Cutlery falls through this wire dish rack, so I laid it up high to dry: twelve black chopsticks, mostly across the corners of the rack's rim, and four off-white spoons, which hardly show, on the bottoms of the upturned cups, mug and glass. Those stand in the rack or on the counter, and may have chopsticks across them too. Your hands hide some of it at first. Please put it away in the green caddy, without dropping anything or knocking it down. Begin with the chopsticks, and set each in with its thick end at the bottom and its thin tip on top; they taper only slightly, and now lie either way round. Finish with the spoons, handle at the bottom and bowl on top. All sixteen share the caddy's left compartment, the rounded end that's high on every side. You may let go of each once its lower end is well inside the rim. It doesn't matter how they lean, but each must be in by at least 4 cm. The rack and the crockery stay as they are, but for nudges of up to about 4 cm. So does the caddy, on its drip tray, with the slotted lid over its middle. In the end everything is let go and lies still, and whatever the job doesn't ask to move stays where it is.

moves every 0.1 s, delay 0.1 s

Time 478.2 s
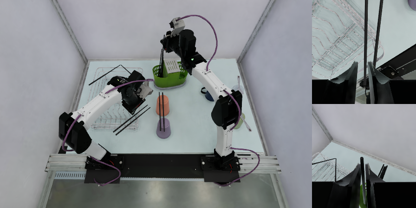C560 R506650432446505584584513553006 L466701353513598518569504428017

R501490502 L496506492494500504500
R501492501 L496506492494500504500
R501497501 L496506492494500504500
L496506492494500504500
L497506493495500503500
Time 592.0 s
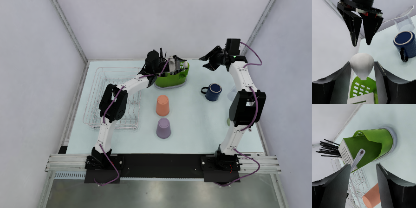C560 R567687427465559573562573471043 L537672413599496516515555418038

R572521506524485439491 L429458510457480501490
R572516504522485438500 L437487512458475502490
R579510500517491444500 L451513514464475503490
R585508497512497449500 L459523515471476503490
R592503496508506461500 L472524512479483503490
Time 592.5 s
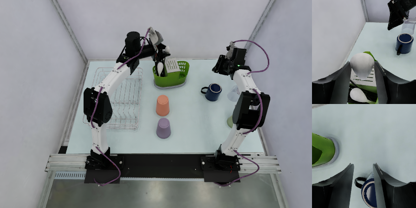C560 R590700424487560579597523498033 L513657420591508540538520410038

R594500494505513471500 L481521509486488502490
R585498494503516481500 L489515504491494501490
R574500494502517487500 L493512502494497500490
R551510496499513492500 L495509500495498500490
R534519500497509496500 L495507500496499499490
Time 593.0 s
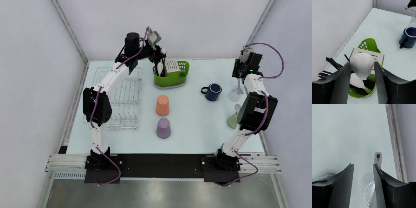C560 R620702420514558580599495486033 L509664423585517550549510413038

R520522503497506498500 L496506500496499499490
R514522505497504499500 L496506499496500499490
R512514504499504499500 L496505500497500499490
R511507504500504498500 L497505500497500499490
R511505504501504498500 L497504500
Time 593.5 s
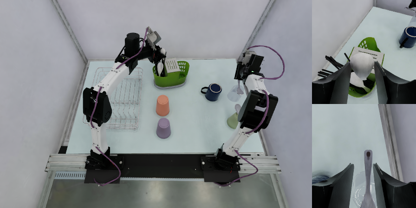C560 R624707420517561577598494483033 L508664424585518550549508413038

R511505504501504498500 L498503500
R511505504501504499500
R511505504501504499500
R510505503500503499500 L501498499
R507504502 L501498499
